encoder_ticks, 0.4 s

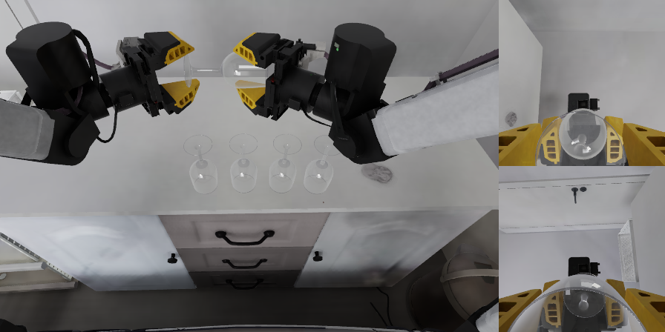R joints 25 100 47 52 -29 89, 398 -2 256, 58 82 -2, -2 -1 -100, 57. L joints -11 96 41 54 45 -91, 400 86 257, 57 -82 -2, 2 -1 100, 56. Camera -13 -2 505, 63 -2 -77, -2 -100 1
2333,3185,2578,2635,1713,3065,57,1928,3135,2516,2659,2558,1018,56

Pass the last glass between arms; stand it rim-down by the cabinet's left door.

2333,3184,2578,2635,1716,3065,50,1925,3142,2518,2659,2560,1017,46
